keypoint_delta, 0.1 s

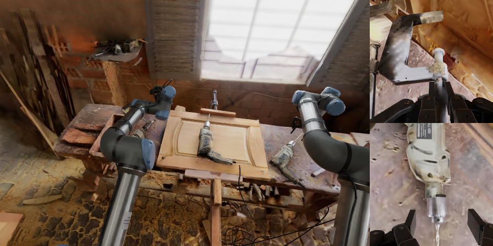R 713 886 791, -28 94 -20, -65 -3 76, 65. L -177 925 1062, -37 80 47, 79 0 61, 13. Camera 995, 2 71 70, 100 -3 0

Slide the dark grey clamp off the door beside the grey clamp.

R499514501497499502502500495 L501535502488499492510500508
